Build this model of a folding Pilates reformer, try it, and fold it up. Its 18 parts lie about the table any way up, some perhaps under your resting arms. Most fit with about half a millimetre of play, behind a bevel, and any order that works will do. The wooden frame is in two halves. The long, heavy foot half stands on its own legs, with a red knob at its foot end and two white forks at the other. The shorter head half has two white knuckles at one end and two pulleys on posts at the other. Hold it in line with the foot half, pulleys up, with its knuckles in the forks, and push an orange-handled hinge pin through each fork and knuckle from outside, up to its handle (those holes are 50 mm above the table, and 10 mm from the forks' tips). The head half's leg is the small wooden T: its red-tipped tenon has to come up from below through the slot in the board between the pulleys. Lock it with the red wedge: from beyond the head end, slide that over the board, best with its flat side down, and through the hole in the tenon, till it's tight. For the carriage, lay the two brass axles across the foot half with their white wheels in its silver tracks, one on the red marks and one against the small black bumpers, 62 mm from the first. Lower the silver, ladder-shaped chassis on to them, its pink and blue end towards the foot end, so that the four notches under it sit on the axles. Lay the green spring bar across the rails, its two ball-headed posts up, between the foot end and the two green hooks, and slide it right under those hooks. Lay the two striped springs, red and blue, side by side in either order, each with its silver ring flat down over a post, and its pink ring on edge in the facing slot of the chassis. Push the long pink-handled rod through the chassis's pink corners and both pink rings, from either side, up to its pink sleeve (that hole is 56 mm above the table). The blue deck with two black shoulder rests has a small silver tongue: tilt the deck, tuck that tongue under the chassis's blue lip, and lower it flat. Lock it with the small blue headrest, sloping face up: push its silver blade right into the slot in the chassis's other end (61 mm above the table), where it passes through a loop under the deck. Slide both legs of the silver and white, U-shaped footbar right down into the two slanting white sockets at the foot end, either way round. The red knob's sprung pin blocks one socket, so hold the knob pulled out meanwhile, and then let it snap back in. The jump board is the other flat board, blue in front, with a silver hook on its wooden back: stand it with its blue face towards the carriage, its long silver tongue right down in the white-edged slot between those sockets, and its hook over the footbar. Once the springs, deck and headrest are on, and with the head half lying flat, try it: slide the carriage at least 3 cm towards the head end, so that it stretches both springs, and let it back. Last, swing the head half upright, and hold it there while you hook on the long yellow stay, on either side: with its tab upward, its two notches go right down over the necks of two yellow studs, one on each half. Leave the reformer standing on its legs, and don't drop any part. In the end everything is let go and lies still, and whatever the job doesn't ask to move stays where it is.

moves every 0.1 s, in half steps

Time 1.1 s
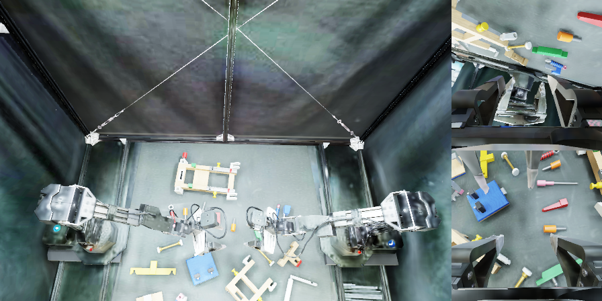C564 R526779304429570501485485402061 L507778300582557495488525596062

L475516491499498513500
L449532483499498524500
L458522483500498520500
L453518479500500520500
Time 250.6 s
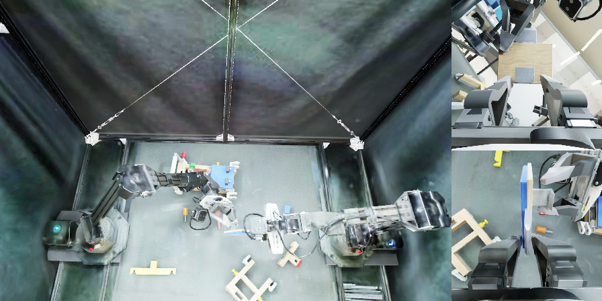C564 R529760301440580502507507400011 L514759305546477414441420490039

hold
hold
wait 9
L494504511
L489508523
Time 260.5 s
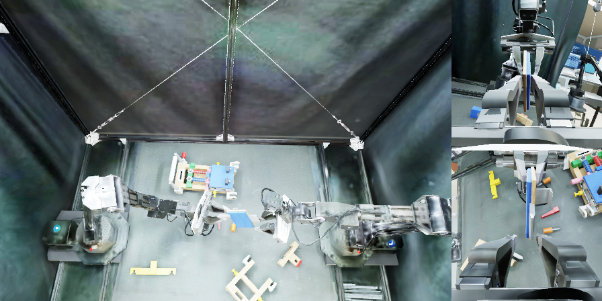C564 R533754307427569499476473407025 L512752315594472482474473407011

R524488504
R513500504
R506506508 L477502491514506503490
R503506506 L458502483528512506490
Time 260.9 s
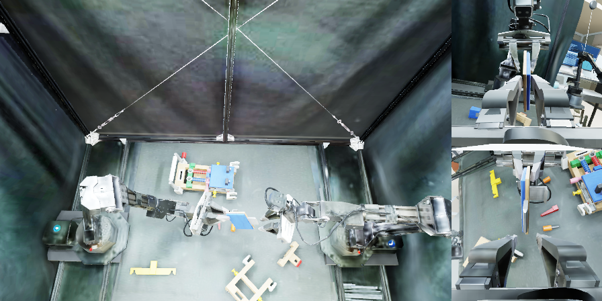C564 R535752307427569499476473407025 L509751312594475476470480407011

R503506506 L446504480537514506490
R504506504 L445504484540512506490
R504506504 L458498480540512497490
R503506503 L470492482538510490490
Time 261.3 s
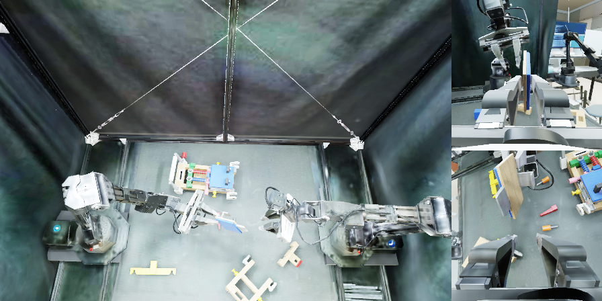C564 R535753307427569500475473407025 L502750308591480463463504407011

R501504501 L483484483535510482490
L487480484534510477490
L492472489534508475490
L493470490534508475490
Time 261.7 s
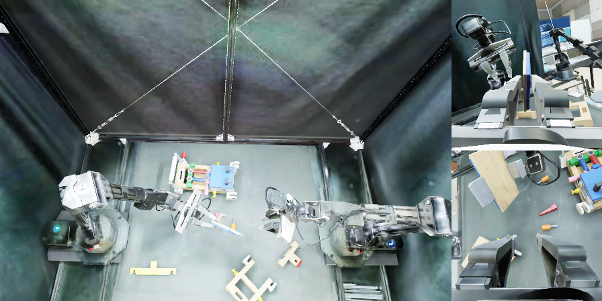C564 R536753307428569500475473407025 L500746305586477454460525412011

L493472490533508473490
L492474492534506472490
L489474492534506472490
L489476492534508472490
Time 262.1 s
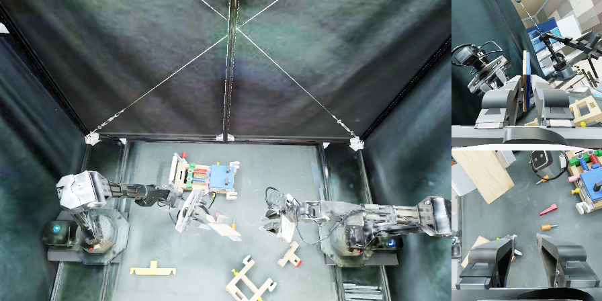C564 R536753307428569500475473407025 L498742302579474445461549422011

L487478493533508470490
L489478494533506470490
L487482496531506472490
L486480494531506469490
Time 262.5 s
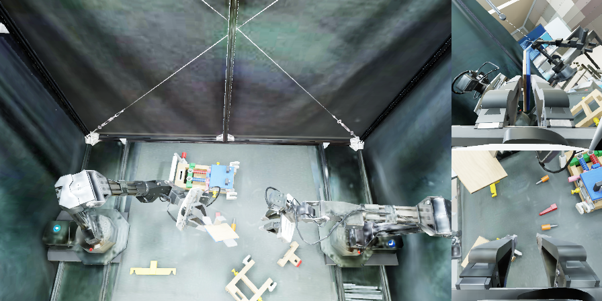C564 R536753307428569500475473407025 L495738300571473435468570436011

L484482496531506469490
L483484497531506469490
L484486499531506469490
L482486499533506467490
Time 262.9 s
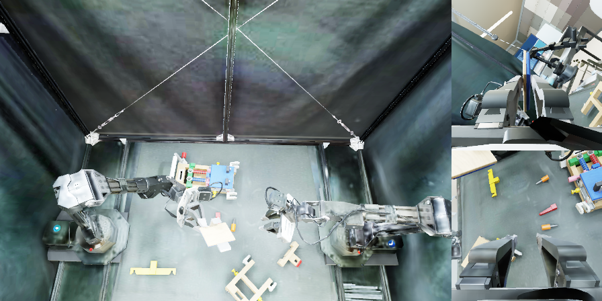C564 R536753307428569500475473407025 L491736298563474426479585452011

L482488499531506466490
L482488501531508466490
L483490503530508467490
L482492504530508467490
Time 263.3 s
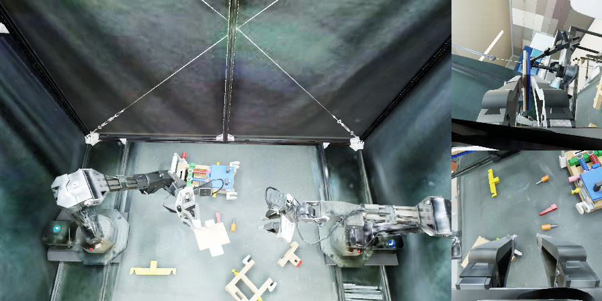C564 R536753307428569500475473407025 L487734296553478418494595470011

L482492504527506467490
L484494504524506470490
L489496506518504476490
L489496508518504476490
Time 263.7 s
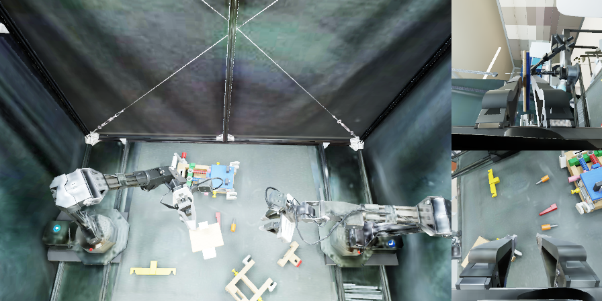C564 R536753307428569500475473407025 L484734296546482413508598483011

L489496508518504476490
L489496508518504476490
L494498508513502484490
L500496508507500490490
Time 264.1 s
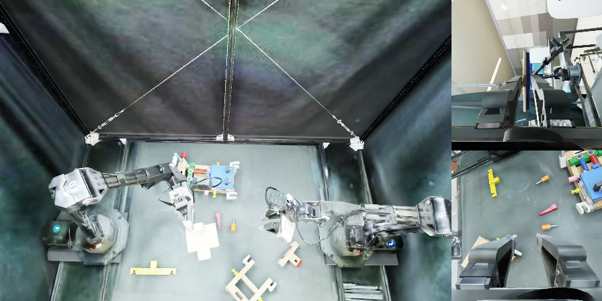C564 R536753307428569500475473407025 L481734296541485410517598492011

L504498510503498494490
L506496508500498494490
L506498508
L506498508
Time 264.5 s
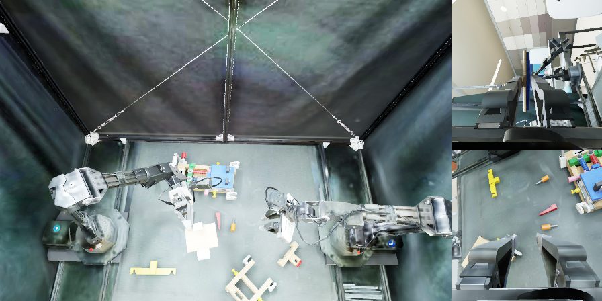C564 R536753307428569500475473407025 L481733296540485410519598492011

L506498506
L506500506
L503500503
hold
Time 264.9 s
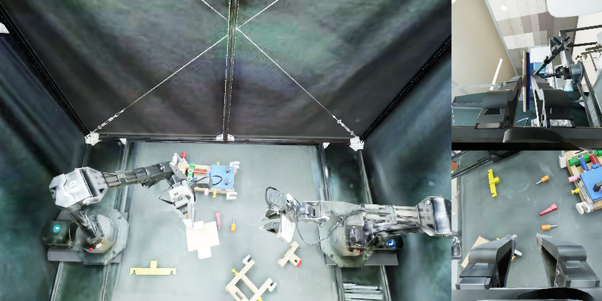C564 R536753307428569500475473407025 L482733297541485410520598492011

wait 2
L492502500510504490490
L482502501520508477490
L476504504525512472490
L472502506528512469490
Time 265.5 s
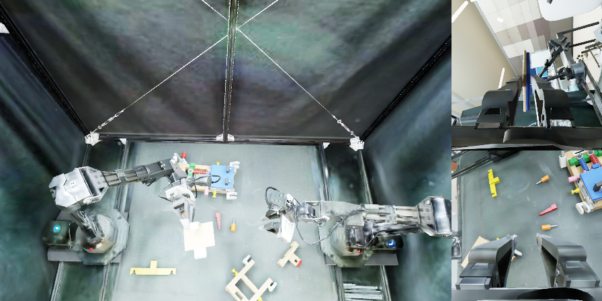C564 R536753307428569500475473407025 L479734297535490407533595502011

L470502507527514467490
L467502507527514467490
L467502510527516467490
L467502510528516469490
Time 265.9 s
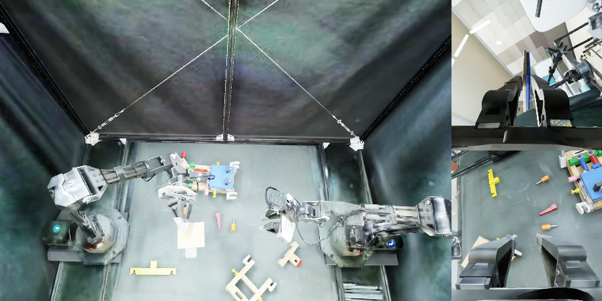C564 R536753307428569500475473407025 L474735299526498403552585512011

L467502513527518470490
L466504514527518470490
L465504516525518469490
L465504518525518469490
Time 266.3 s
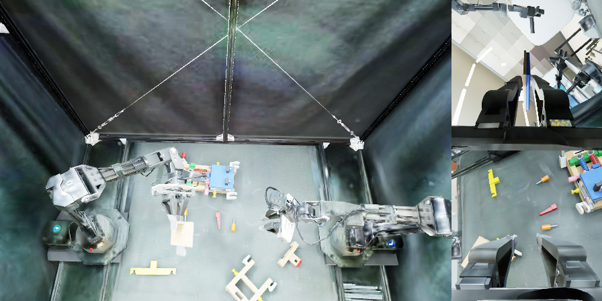C564 R536753307428569500475473407025 L469736302516509402569570518011

L466504520527520470490
L466504523527520470490
L467508527527520470490
L472510531528518472490
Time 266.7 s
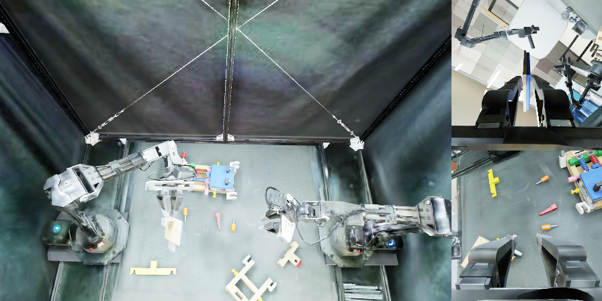C564 R536753308428569500475473407025 L463738307506524403585550518011

L484526541533516476490
L494540548535512479490
L506548557538508482490
L513556564540504483490
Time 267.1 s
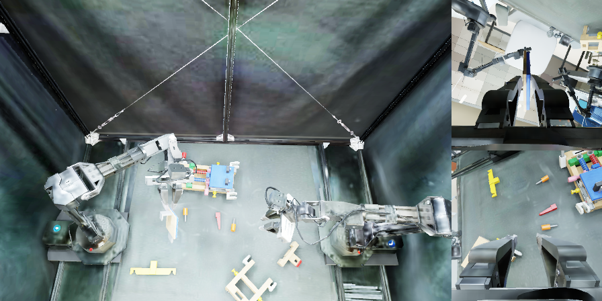C564 R536753308428569500475473407025 L463744315504541409591535520011

L508540545527502490490
L508538548527504493490
L508542557533506490490
L507534547525504492490
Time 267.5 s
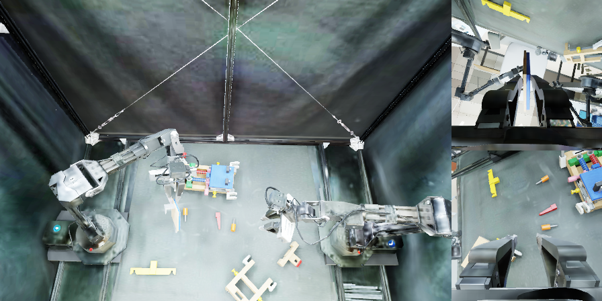C564 R536753308428569500475473407025 L464751323505556417594525522011

L504534552527504493490
L506538562533508490490
L506532551525506492490
L503530557527508493490
